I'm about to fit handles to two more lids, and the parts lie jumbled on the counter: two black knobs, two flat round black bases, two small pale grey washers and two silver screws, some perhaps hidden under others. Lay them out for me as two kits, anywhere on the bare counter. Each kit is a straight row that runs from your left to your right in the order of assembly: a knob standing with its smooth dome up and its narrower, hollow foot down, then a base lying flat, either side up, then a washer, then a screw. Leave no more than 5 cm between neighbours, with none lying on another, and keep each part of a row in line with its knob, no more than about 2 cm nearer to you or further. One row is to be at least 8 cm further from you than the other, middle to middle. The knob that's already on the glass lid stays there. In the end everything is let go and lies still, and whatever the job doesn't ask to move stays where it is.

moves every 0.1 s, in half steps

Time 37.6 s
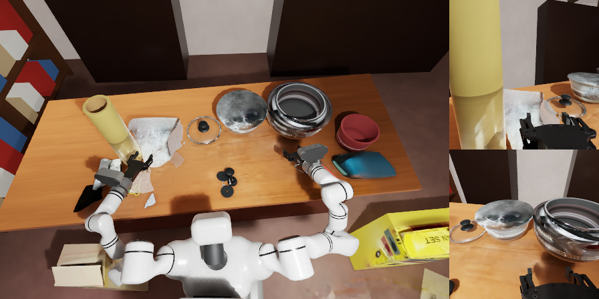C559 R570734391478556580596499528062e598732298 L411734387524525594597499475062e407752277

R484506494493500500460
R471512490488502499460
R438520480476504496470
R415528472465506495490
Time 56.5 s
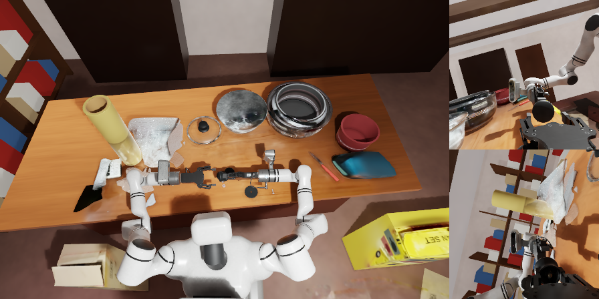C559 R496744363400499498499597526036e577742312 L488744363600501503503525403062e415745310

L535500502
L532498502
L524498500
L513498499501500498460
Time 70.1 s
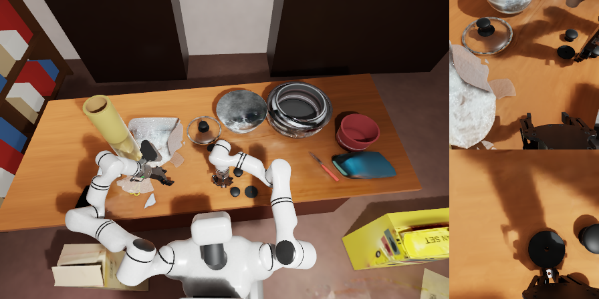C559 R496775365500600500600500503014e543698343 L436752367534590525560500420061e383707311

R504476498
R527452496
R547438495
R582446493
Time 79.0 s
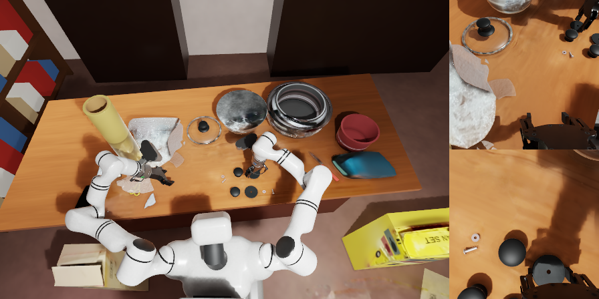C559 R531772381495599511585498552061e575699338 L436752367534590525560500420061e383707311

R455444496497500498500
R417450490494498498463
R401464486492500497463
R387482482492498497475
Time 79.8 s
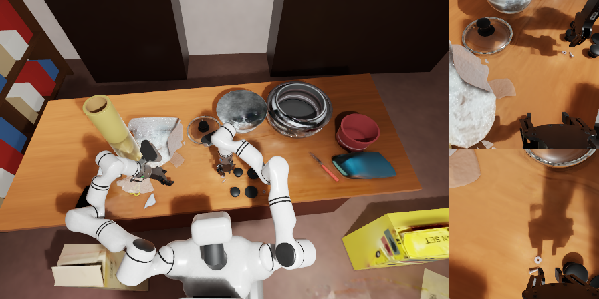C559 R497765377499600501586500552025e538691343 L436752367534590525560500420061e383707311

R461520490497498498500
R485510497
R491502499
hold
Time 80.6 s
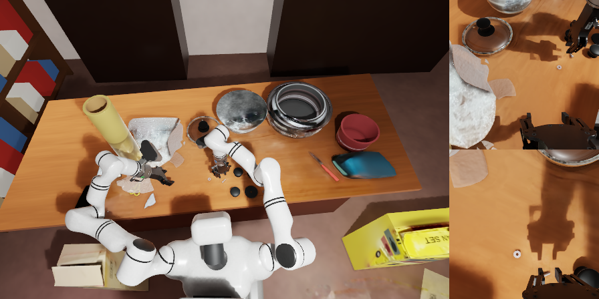C559 R494767376501600500585500552025e532691341 L436752367534590525560500420061e383707311

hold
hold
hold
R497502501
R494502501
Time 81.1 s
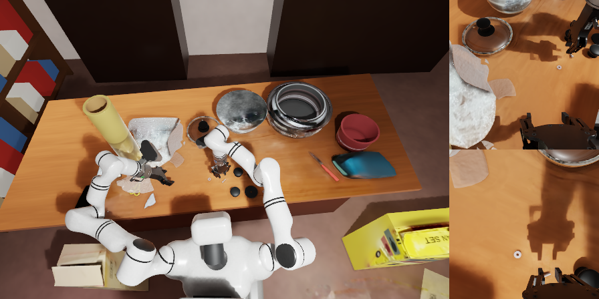C559 R493768376500600500585500552025e532692341 L436752367534590525560500420061e383707311

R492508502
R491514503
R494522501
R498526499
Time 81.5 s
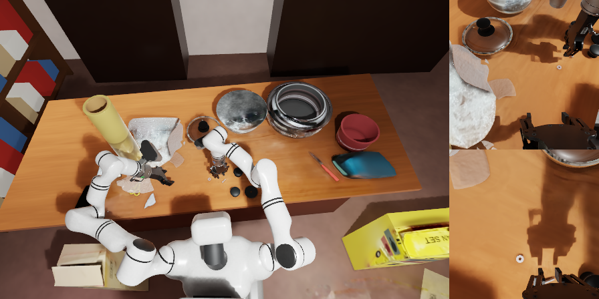C559 R492770377500600500585500552025e530692341 L436752367534590525560500420061e383707311

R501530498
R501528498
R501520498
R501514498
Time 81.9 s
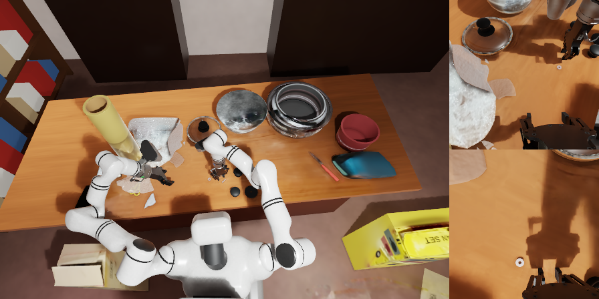C559 R492775376500600500585500552025e530695341 L436752367534590525560500420061e383707311

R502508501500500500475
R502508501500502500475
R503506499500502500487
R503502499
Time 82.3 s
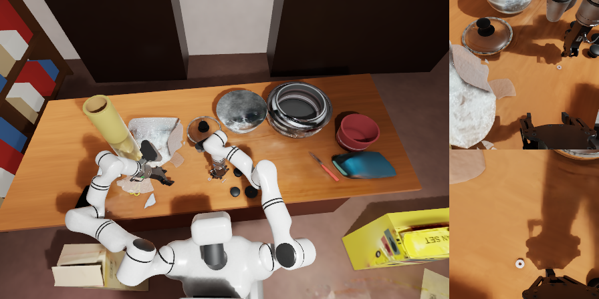C559 R491776376500600500585500552000e530696341 L436752367534590525560500420061e383707311

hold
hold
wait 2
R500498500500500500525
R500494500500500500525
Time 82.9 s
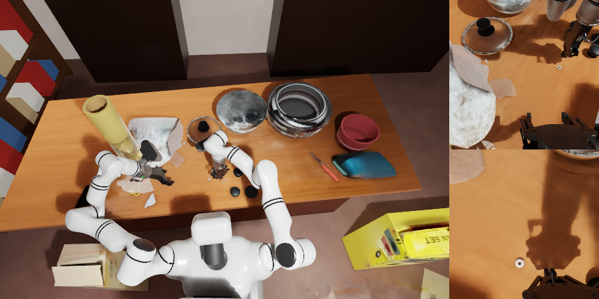C559 R491775376500600500585500552012e531696341 L436752367534590525560500420061e383707311

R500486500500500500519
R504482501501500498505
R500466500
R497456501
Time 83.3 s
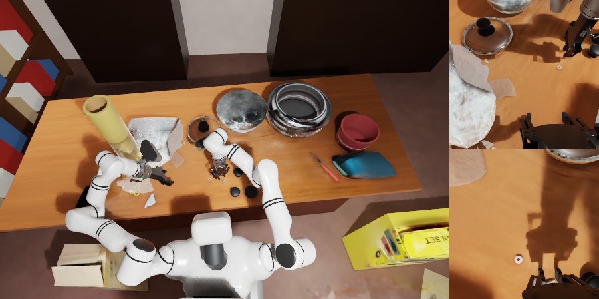C559 R492771376501600500586499552024e531694341 L436752367534590525560500420061e383707311

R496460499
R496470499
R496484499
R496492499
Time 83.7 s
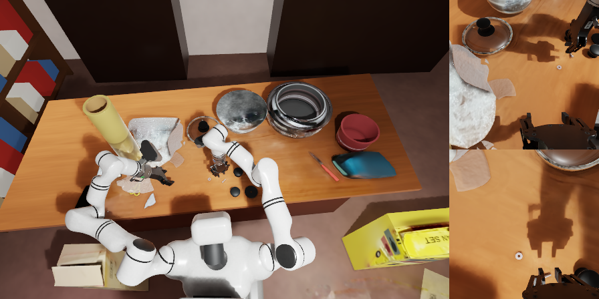C559 R492766377501600501586499552024e530691341 L436752367534590525560500420061e383707311

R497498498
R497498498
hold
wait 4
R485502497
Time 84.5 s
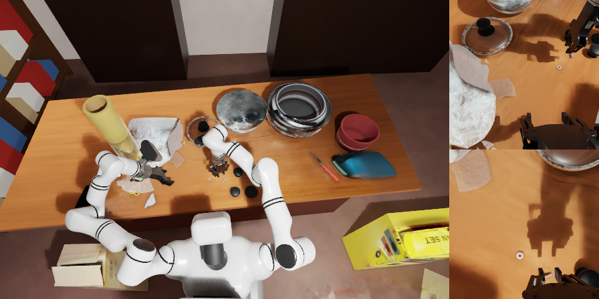C559 R492766377500600500586500552024e530690340 L436752367534590525560500420061e383707311

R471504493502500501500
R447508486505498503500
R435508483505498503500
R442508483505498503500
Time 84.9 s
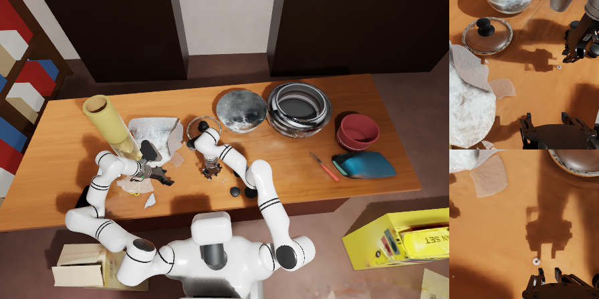C559 R482767374498600503586500551024e524691339 L436752367534590525560500420061e383707311

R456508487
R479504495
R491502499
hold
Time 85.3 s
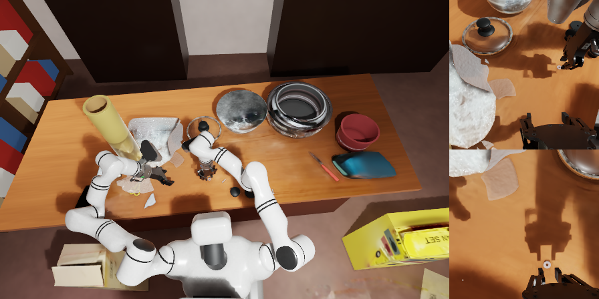C559 R478767373498600504586500552024e521691337 L436752367534590525560500420061e383707311

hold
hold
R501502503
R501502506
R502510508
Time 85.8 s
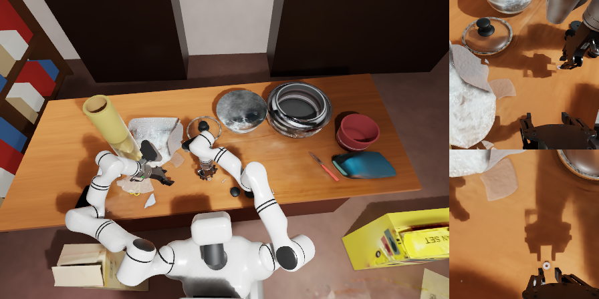C559 R478768374498600504586500552024e521691337 L436752367534590525560500420061e383707311

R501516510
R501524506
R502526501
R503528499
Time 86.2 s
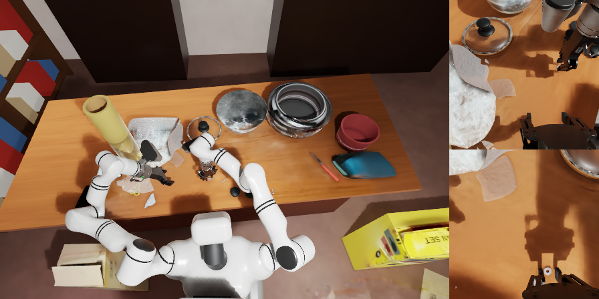C559 R478772375497600504585500552024e520693337 L436752367534590525560500420061e383707311

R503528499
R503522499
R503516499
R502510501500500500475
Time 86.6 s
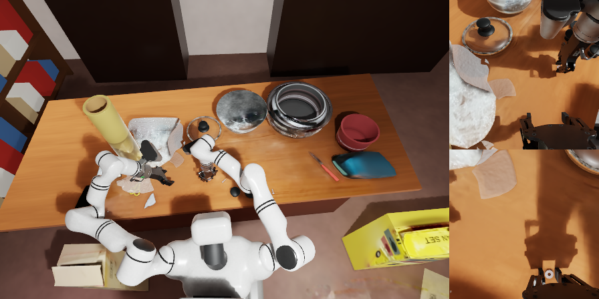C559 R478775375497600504585500552019e520695337 L436752367534590525560500420061e383707311

R502510501500500500475
R504504498500500500487
R503504499500500500487
R503504499500500500487
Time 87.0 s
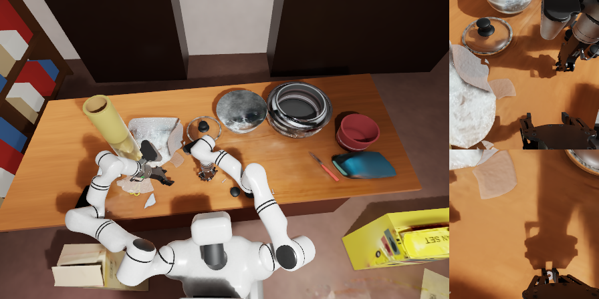C559 R478775375497600505585500552014e521695337 L436752367534590525560500420061e383707311

R503504499
R503504499
R503504499
R503504499
R503504499
R503504499
R503504499
R503504499
R503504499
R503504499
R506490499
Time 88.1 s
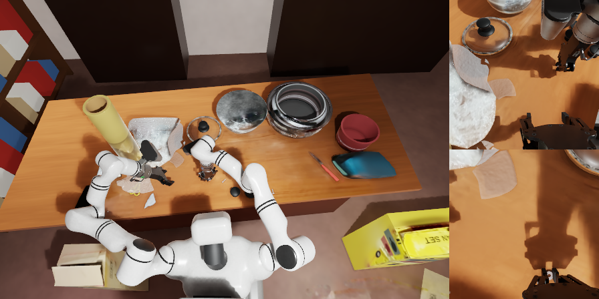C559 R478775375497600505585500553014e522695338 L436752367534590525560500420061e383707311

R507476500
R531454504
R550442507498502499490
R588456516
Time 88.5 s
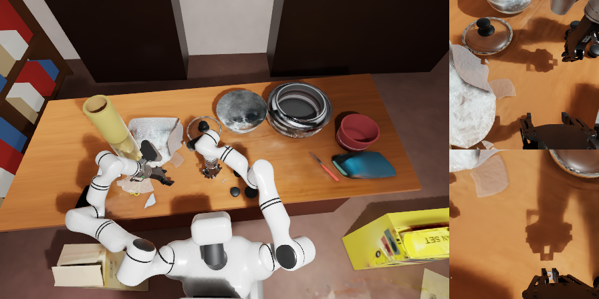C559 R483768375498600504585500552014e526692340 L436752367534590525560500420061e383707311

R607474516498502499490
R635490518
R645496518496502499490
R654500519
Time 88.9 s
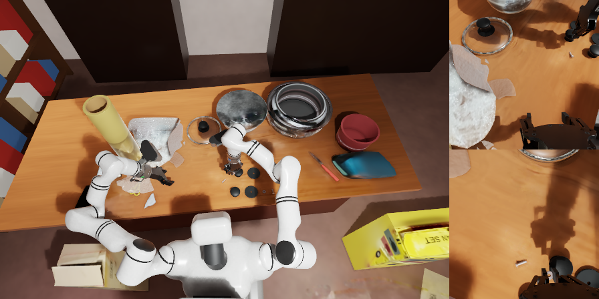C559 R510764378499600502585500553014e551692343 L436752367534590525560500420061e383707311

R652500518
R643502517497504498490
R634502515e576510481
R606514511
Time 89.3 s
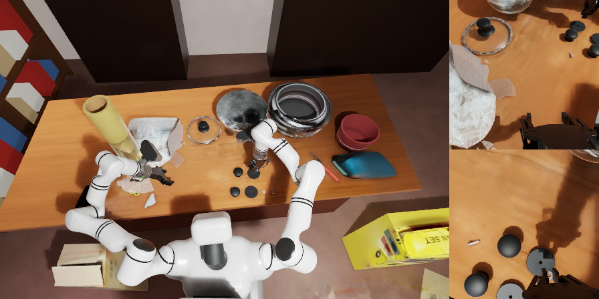C559 R537765382499600501585500553014e568694340 L436752367534590525560500420061e383707311

R589528507
R551538503
R527540503
R508534498
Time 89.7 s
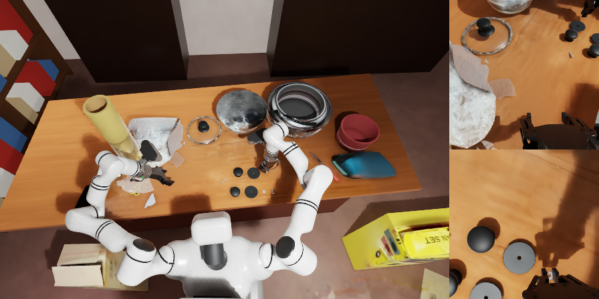C559 R546772383499600501586500552014e575698338 L436752367534590525560500420061e383707311

R504526498
R501516498498500499514
R501508498498500499511
R501504498498500499509
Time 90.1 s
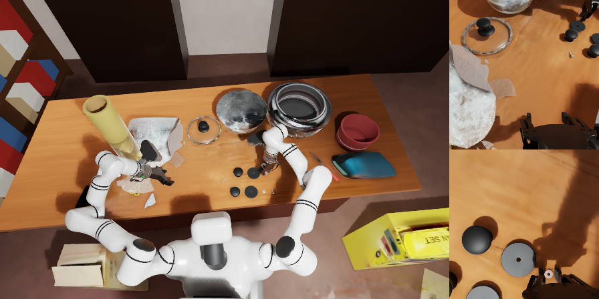C559 R546774382500600500586500552024e575699338 L436752367534590525560500420061e383707311

hold
hold
hold
hold
R498484499
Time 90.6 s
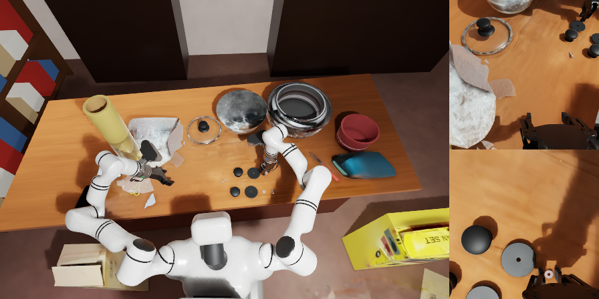C559 R546774382500600500586500552024e574699338 L436752367534590525560500420061e383707311

R494470498500504500500
R462454496502522501500
R433446489502540501500
R394462482502552501500
